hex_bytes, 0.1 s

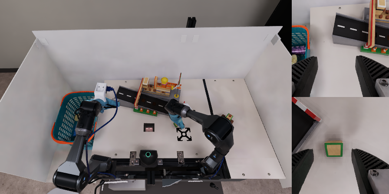R 175 957 450, 23 97 11, 45 0 -89, 61. L -217 749 478, 6 76 64, 100 1 -10, 59. Camera 1006, -2 83 56, 100 2 0

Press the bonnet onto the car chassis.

7FD8018128008008005928008008008008008005C0
